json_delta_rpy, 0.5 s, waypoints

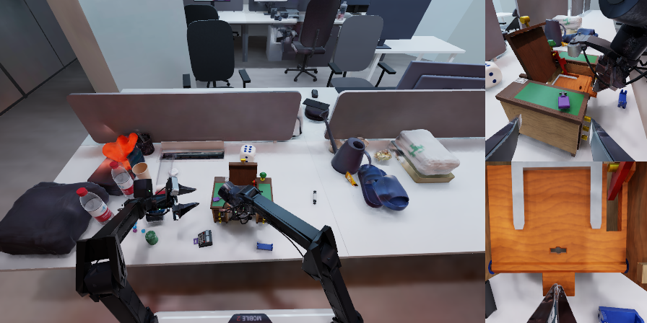R 371 17 108, 34 -1 -94, -4 -100 -1, 0. L 403 201 192, 30 -94 -16, -95 -30 -1, 65. Camera -57 29 865, 69 -2 -72, -2 -100 1

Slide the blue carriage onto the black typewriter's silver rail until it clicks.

{"right": {"position": {"x": -5.2, "y": -9.9, "z": 35.0}, "rotation": {"roll": 1.3, "pitch": 3.4, "yaw": 7.1}, "grip": 0.01}, "left": {"position": {"x": 0.4, "y": -0.5, "z": -0.6}, "rotation": {"roll": 0.2, "pitch": 0.2, "yaw": -0.1}}}
